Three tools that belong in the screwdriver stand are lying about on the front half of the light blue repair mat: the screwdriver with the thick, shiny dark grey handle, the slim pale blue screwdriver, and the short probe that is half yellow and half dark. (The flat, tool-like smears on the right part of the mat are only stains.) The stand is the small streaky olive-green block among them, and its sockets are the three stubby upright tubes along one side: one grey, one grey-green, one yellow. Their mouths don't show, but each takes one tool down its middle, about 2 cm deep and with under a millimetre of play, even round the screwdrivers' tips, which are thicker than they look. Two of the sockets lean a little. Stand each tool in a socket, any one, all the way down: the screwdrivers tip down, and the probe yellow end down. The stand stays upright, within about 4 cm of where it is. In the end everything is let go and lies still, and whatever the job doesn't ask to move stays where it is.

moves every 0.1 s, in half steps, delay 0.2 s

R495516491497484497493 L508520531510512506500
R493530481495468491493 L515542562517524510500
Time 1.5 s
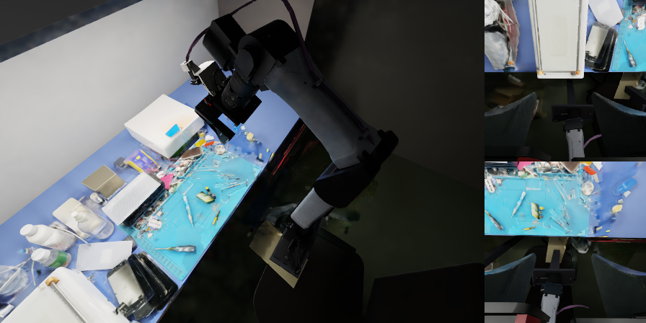C556 R496603341461588526553498585087 L420602221461589525554500584087

R489542474493454489492 L530550583526532512500
R483542469492446492500 L542544588530536513500
R481544468490444494494 L545540590532538512500
R479544466491442496500 L545542590532540510500
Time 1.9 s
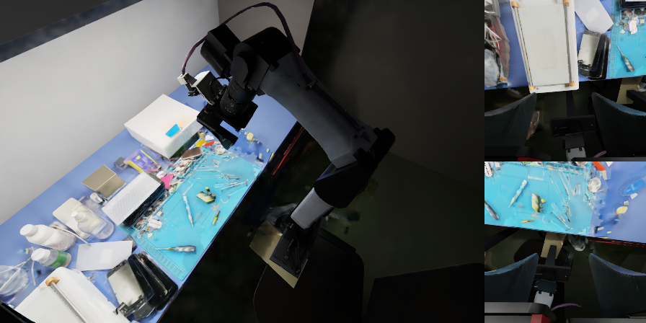C556 R496608338463591519541498591078 L419611230459584536563498577087

R478546464492440500495 L545546590529540509500
R477546467490440503500 L544546588529542509500
R477544467489440505495 L544544588527542509500
R476542465489440507500 L544544586527544509500
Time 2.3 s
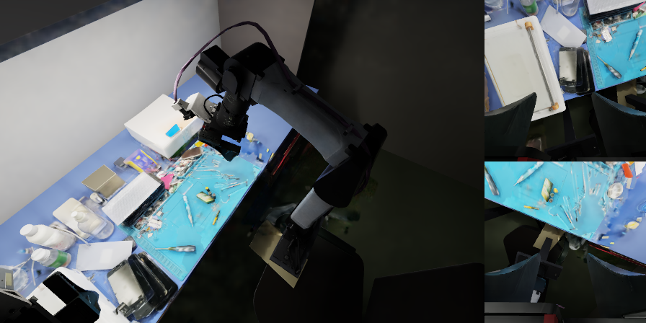C556 R494618333465594501511503599071 L424622247462572558579492561087

R474546465488440509495 L546544585528546511500
R474548464488440509500 L545544583528546511500
R474548464487440512495 L547544583525546510500
R475548461485440514500 L545548583523546510500
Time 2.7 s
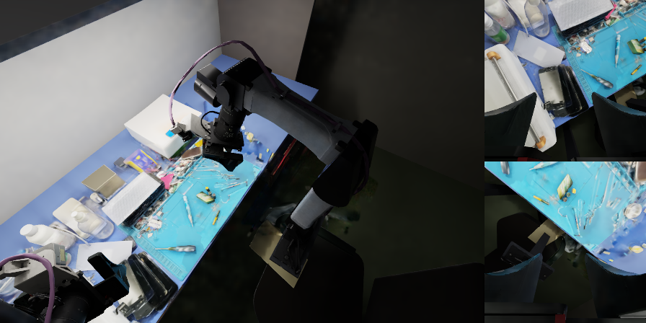C556 R492624329466593487486508599066 L427630260470561573589491545087

R475548461486442518495 L543558582521548509500
R475548461485442521500 L544562579519548507500
R475548459483444523495 L546560579519548507500
R473550460481444524500 L546558579521550509500
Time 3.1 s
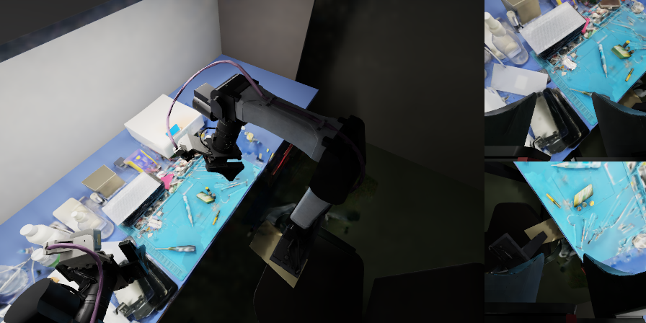C556 R491633324469591472459514590060 L431638275482547587597493524087

R472552458482444526494 L546558579521550509500
R472552458481446530500 L547560576521550509500
R474554457480448532494 L542540547512536505500
R474554455480450534500 L532522518505524503500
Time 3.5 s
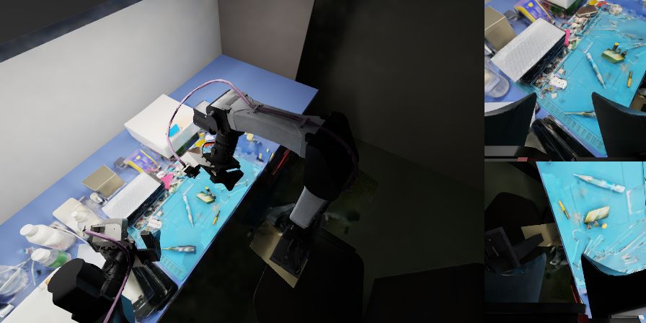C556 R489643318472585456435517574054 L435648289499534594600498501087

R472556456479452537493 L518496506505514505500
R471558454479452539494 L512492505505510505500
R472566456478456541494 L509494504503508503500
R471574454478458541500 L509496504503508503500
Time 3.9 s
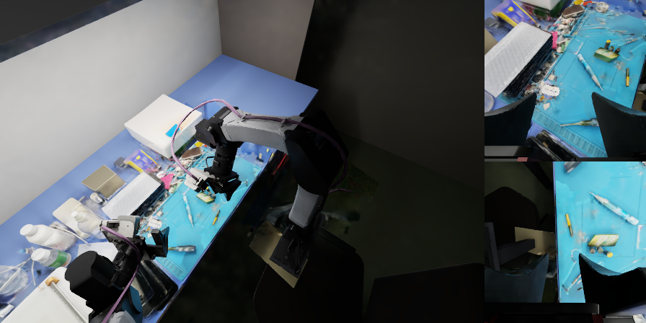C556 R486655312474575440415513552044 L438653293508532594600499492087

R479548466484470531500 L507496504503506503500
R483518476487482522500 L505496503
R484494488494492516500
R487492491495498512500
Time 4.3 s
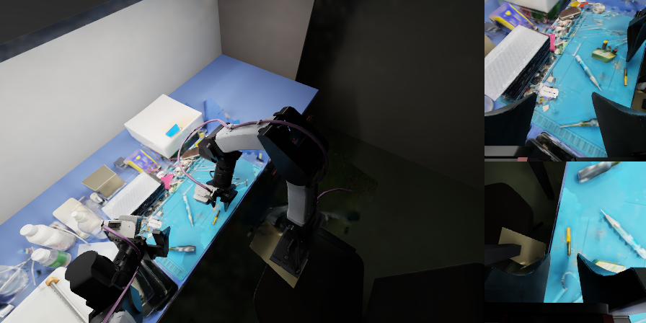C556 R484665308476567430407503535042 L439652293511531595599500489087

R490494492496500507500
R492494492495500505500
R494496493
R497498495
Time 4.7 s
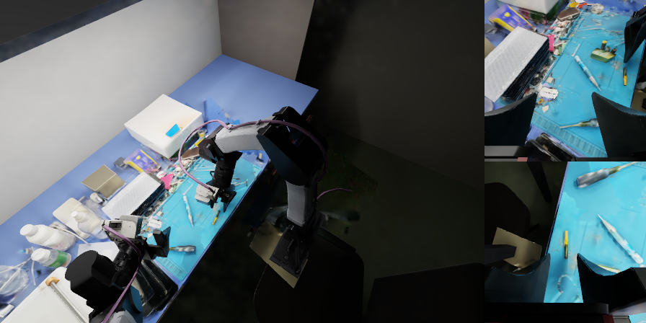C556 R483665307475566429406501534042 L440652293511531595599500488087

hold
hold
hold
hold
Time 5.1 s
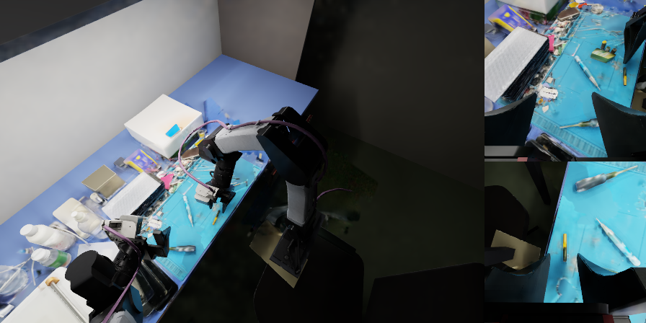C556 R482664307474564428406500534042 L440652293511531595599501488087

R499518502
R499530502
R501536502
R504526499
R502522501
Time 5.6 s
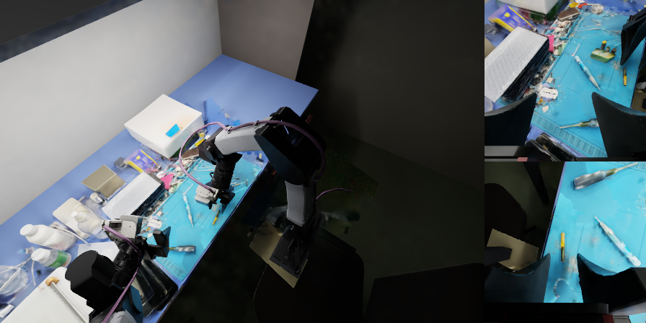C556 R482667307473564429406498534041 L440652293511531595599501488087

R502520501
R502522501
R504518501
R502518501
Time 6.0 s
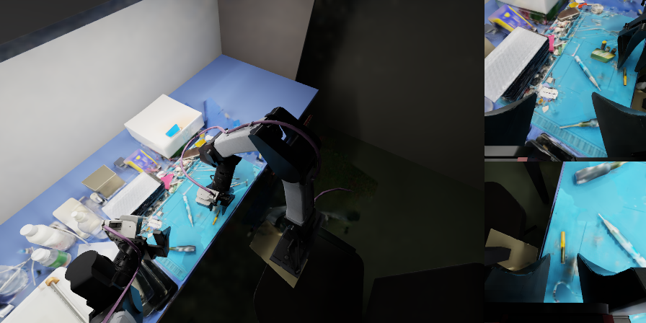C556 R482671307473564428406499534041 L440652293511531595599501488087

R502518501
R502520501
R504514501
R504510501
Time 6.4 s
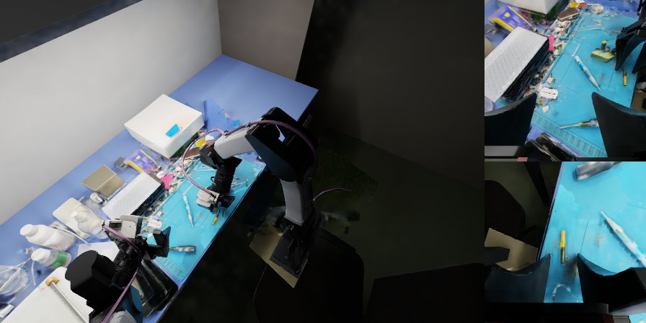C556 R482673307473564428406499534041 L440652293511531595599501488087

R506510500
R506510500
R506510500
R506510500
R506510500
R507510502
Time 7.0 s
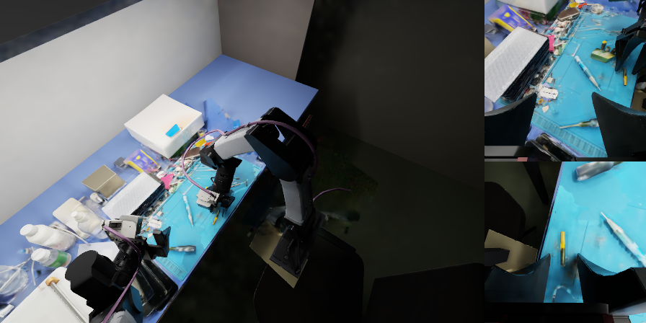C556 R481673307473563428406499534041 L440652293511531595599501488087

R507510502
R507510502
R507510504
R509510502
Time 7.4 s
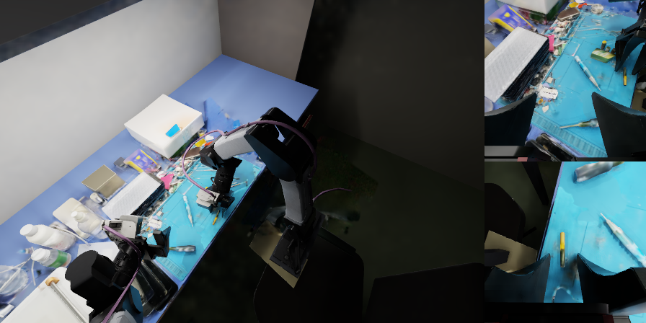C556 R481673306472563427406499535041 L440652293511531595599501488087

R507510502
R509510502501498496460
R509510502501498496460
R505510505503498497482
R508510506505498497495
R508508506505498497495
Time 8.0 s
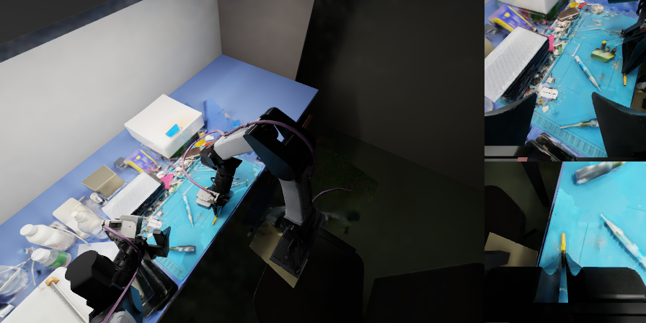C556 R481673306472562426406499535006 L440652293511531595599501488087

R507508504505498497495
R506482507511494495495
R507456511517490493495
R503442520532484496495
R489430530544480503495
R479426537550478509495
R481434536552480507495
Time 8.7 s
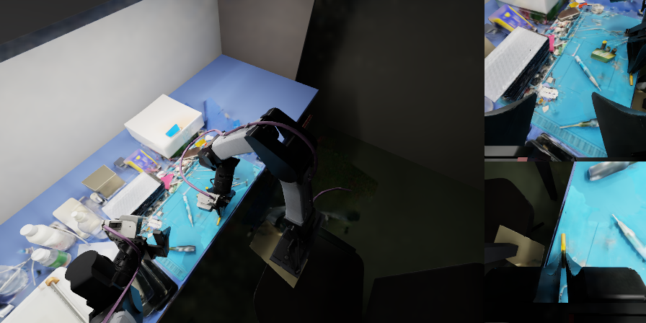C556 R484671306483570431404503527006 L440652293511531595599501488087

R485444535551482505495
R486446535551484505495
R486444535552486507495
R485444535554488508495
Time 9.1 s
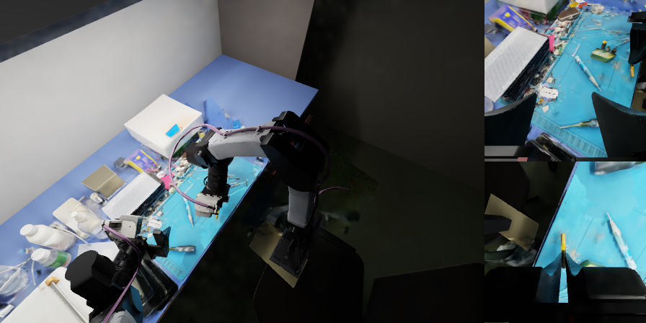C556 R483666309490583446401498514006 L440652293511531595599501488087

R481444538555490512495
R479446539556492514495
R484448540554494517495
R489454536554494515495
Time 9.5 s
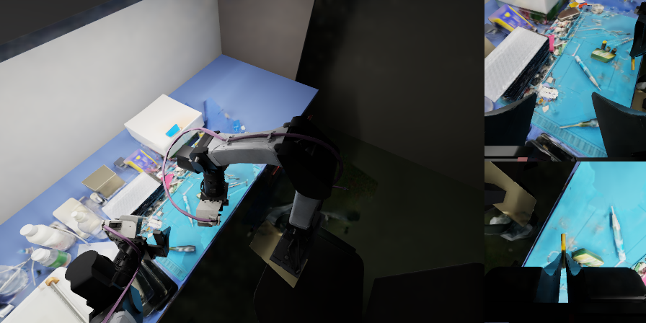C556 R482663312495594467400496503006 L440652293511531595599501488087

R497460534552496515495
R499464533552498515495
R501462533552500517495
R499462533553502519495
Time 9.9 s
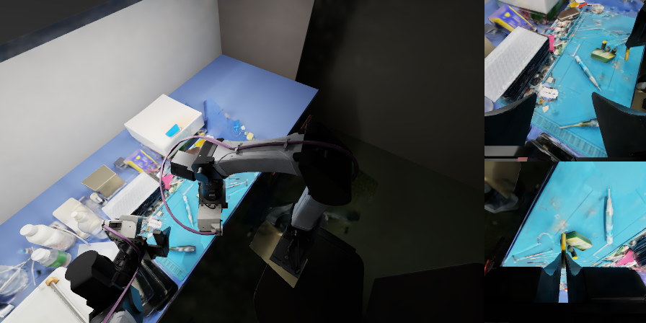C556 R480660316490599492401489493006 L440652293511531595599501488087

R499462533551504521495
R499464535551504521495
R501466535550506524495
R499468533550508526495
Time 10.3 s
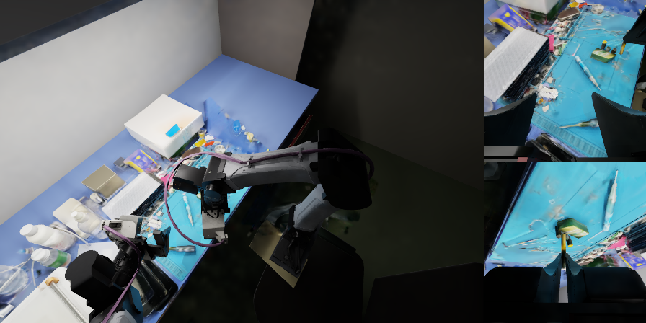C556 R478659320480596520403483485006 L440652293511531595599501488087

R501474529541508522495
R502478524532510518495
R501480520525510516495
R498480517521508517495
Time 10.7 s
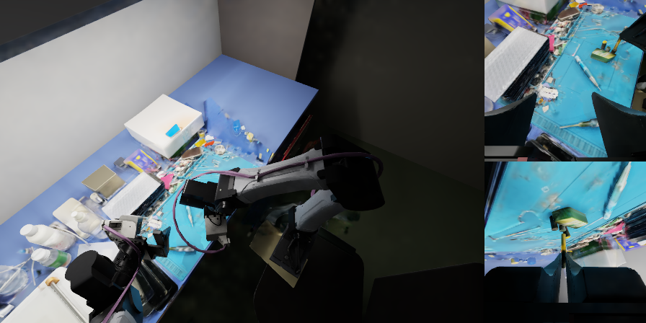C556 R477660323472588537404478481006 L440652293511531595599501488087

R496484516519506518495
R499482513514506515495
R500478508509504510495
R497476505506504509495
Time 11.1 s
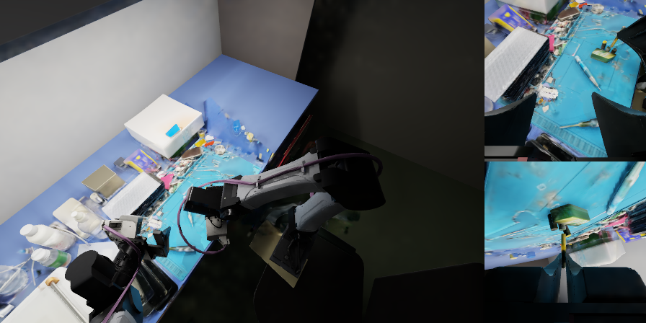C556 R477662325468582547405474480006 L440652293511531595599501488087

R495474503505504509495
R494476502503502510495
R495478503502504508495
R494478502500502508495
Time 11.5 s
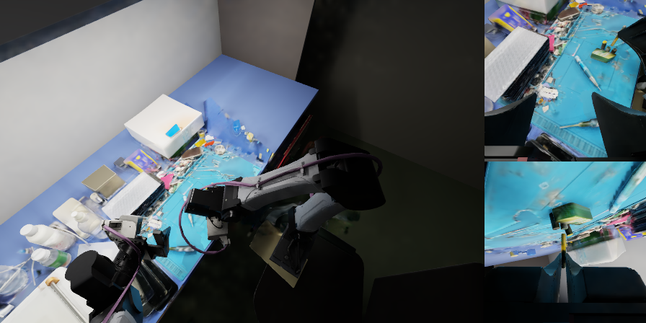C556 R478661326468581549405475480006 L440652293511531595599501488087

R494480502500502508495
R494484500500500506495
R496490499
R496494499
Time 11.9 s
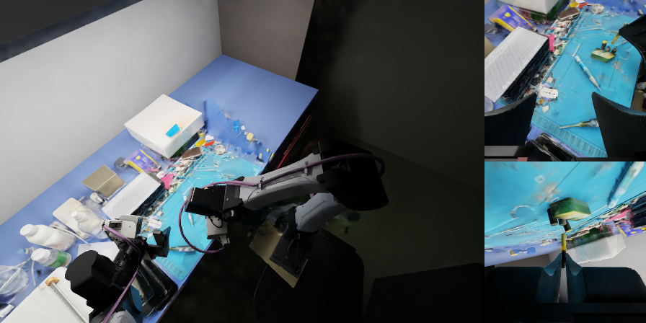C556 R477659326466580550406472481006 L440652293511531595599501488087

R496496499
R496496501
R496496499
R496496499
R496496499
R498496501
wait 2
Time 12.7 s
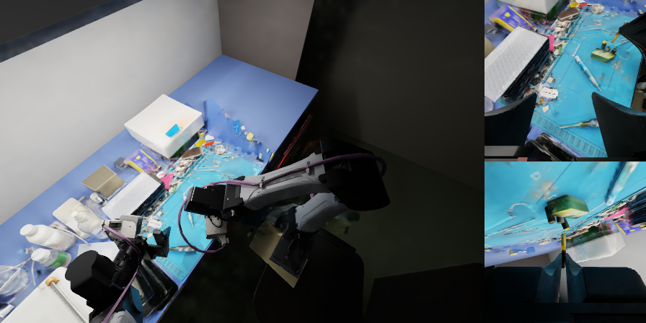C556 R477659326465579550406471481006 L440652293511531595599501488087

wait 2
R496508499
R494512500
R492518500498500501495
R493524498
R499532496
